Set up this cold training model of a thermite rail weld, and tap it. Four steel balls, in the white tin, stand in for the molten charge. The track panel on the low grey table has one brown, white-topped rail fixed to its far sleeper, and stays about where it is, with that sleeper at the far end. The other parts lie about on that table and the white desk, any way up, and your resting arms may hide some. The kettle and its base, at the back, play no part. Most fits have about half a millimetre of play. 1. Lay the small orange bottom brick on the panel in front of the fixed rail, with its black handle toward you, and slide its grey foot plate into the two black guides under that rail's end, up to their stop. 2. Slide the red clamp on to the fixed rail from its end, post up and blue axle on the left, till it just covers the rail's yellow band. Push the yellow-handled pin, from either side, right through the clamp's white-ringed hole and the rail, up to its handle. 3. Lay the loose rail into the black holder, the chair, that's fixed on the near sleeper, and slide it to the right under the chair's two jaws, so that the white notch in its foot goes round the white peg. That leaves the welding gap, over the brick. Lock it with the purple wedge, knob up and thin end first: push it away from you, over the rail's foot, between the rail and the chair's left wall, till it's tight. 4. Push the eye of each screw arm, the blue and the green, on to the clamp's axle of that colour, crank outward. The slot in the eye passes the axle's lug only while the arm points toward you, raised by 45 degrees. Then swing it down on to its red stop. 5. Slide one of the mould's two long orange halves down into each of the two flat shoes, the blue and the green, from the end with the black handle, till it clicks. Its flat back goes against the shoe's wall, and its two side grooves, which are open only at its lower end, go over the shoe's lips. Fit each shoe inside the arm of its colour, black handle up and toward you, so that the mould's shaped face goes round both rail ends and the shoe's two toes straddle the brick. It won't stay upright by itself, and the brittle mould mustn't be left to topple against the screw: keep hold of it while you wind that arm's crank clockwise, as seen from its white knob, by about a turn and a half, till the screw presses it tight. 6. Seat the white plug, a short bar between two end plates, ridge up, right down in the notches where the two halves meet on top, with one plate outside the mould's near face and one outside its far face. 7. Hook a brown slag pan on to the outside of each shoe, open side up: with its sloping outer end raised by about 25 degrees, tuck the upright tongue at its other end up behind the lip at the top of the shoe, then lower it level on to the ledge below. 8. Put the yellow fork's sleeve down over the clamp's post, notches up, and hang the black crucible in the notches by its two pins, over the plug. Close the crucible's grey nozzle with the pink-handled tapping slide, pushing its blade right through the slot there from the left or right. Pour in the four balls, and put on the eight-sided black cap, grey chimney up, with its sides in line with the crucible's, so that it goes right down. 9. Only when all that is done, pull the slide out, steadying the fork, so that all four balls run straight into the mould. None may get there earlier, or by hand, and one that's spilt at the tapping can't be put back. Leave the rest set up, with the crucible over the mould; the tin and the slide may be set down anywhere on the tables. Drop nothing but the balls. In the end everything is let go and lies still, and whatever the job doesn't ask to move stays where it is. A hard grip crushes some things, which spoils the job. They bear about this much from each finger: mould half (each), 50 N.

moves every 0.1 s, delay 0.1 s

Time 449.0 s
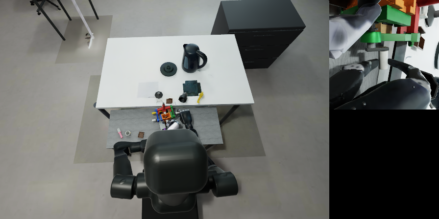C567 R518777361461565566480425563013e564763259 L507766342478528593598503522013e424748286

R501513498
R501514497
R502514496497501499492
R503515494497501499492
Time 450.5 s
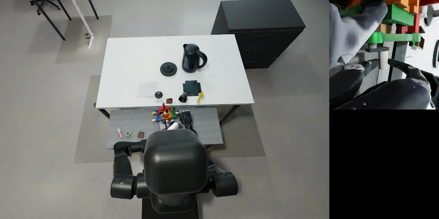C567 R518777362461563568481423561013e563763259 L507766342478528593598503522013e424748286

R503516493495500499492
R502516493495500499492
R503516493496500499492
R502516493496500499492
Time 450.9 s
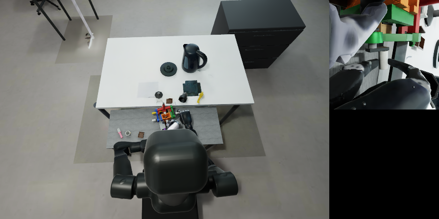C567 R518777362461563568481423561013e563763259 L507766342478528593598503522013e424748286

R502514494496500499492
R502511496496500499492
R501508498496500499492
R500505499496500500492
R500502500
R500499500
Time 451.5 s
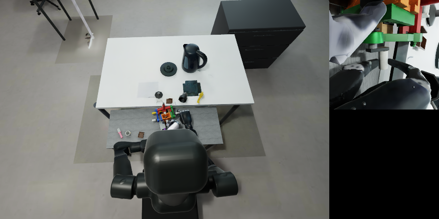C567 R518778362461565566481425563013e563763259 L507766342478528593598503522013e424748286

R500496500
R500493499
R501491498
R502490497
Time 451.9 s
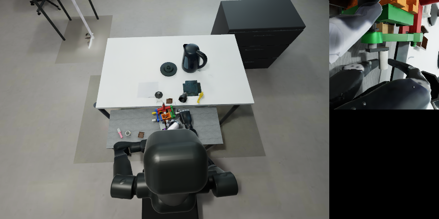C567 R518777361462566564480426565013e563763259 L507766342478528593598503522013e424748286

R502491496
R502492495
R503493494
R503493494
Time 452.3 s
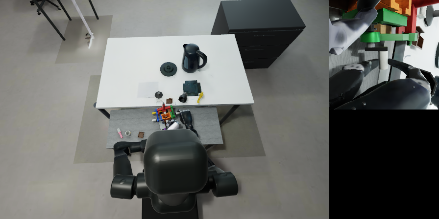C567 R518775360462566564481426565013e564763258 L507766342478528593598503522013e424748286

R503495494
R503496493
R503497495
R502497498
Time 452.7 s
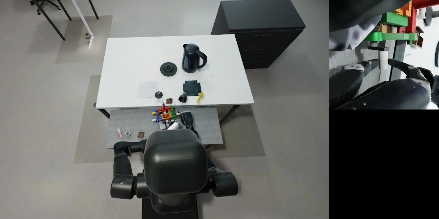C567 R519773357461566564481426565013e565764255 L507766342478528593598503522013e424748286

R501497500
R500497501
R500497501
R500497502
R500497501
R500497501
R500498501
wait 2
L500500502
L500501504500499501493
L498502503
L497501502500500502493
L497501501
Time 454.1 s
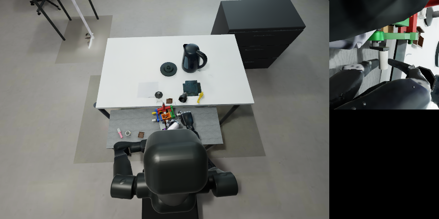C567 R519773357461566564481426565013e566764254 L507766342478528593598503522013e425748286

L497501501500500503493
L498502500
L498502501
L497502501
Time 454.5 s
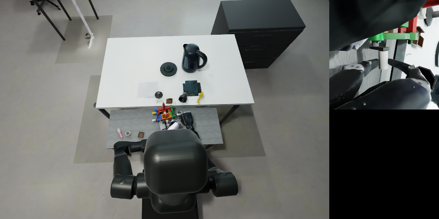C567 R519773357461566564481426565013e566764254 L507766342478528593598505521013e425748286

L497501501
L497501501
L497501501
L497502501
L498501501
L498501501
L498501501
L498501501
L498501501
hold
L498500500
L497500500499500499493
L497500500
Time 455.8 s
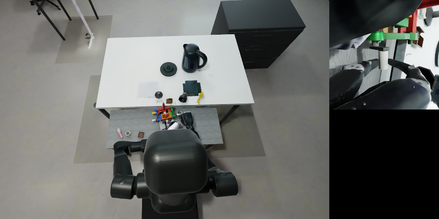C567 R519773357461566564481426565013e566764254 L507766342478528593598505521013e424748286

L497500501
L498500501
L498500501
L498499501
L498500501
L498499501
L498499501
L498500501
L498500502
L498500501
L498499501
L498499501
R500500504 L498499501
R500500508 L498500501
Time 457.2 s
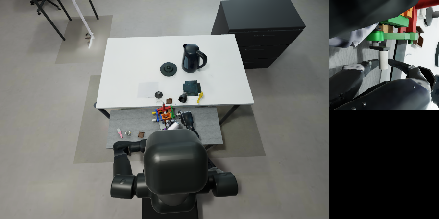C567 R519773357461566564481426565013e566764255 L507766342479528594598505520013e424748286

R498501510 L498500501
R496503511 L498500501
R497505510
R498507509
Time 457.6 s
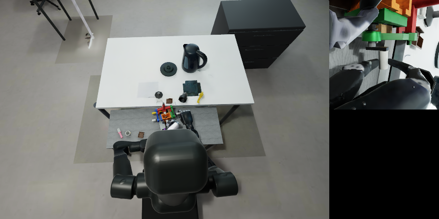C567 R518774359462567564479426564013e565763257 L507766342479528594598505520013e424748286

R499509505
R500509502
R500510500
R501509500
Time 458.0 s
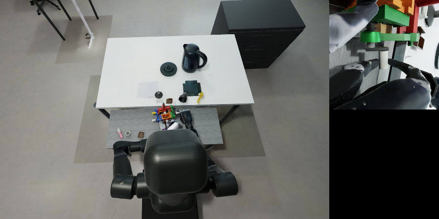C567 R518776361461566565479426563013e565763259 L507766342479529594598505520013e424747286

R501510500
R501510500
R501510499
R501510499
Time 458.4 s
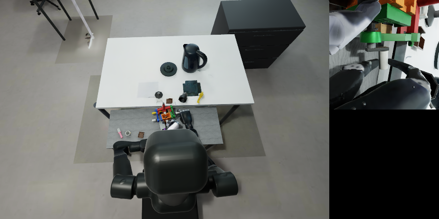C567 R518777361461565566480425562013e564763259 L507766342479529594598505520013e424747286

R501509499
R501508499
R501508499
R501508499
R501508499
R501507499
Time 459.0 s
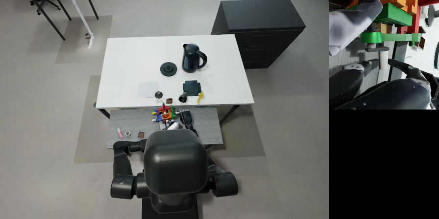C567 R518777362461565566480424562013e564763260 L507766342479529594598505520013e424747286

R501506499
R501506499
R501505499
R501504499
